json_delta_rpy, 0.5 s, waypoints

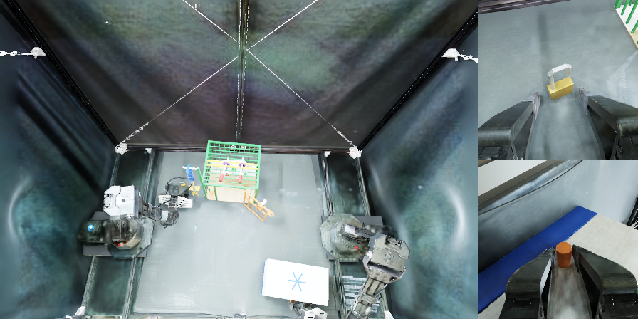R -262 -216 63, 32 67 -67, 8 69 72, 16. L 221 265 11, 86 -12 -49, -14 -99 -1, 44. Camera -216 10 1234, 44 -1 -90, 1 -100 2

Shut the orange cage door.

{"right": {"position": {"x": -0.7, "y": 0.5, "z": -10.8}, "rotation": {"roll": -0.6, "pitch": -0.2, "yaw": 0.8}, "grip": 0.67}}
